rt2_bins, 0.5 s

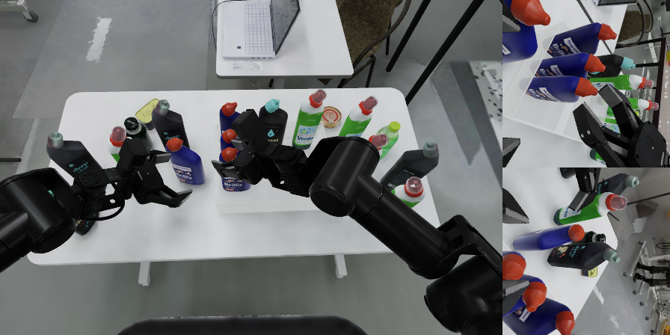R 513 29 232, 51 65 -56, 78 -63 -1, 65. L 480 131 197, 44 -73 -53, -86 -51 0, 105. Camera 146 -7 851, 47 -3 -88, -2 -100 2

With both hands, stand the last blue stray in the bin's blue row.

0 142 146 131 114 138 159 105 129 136 100 111 118 163 0
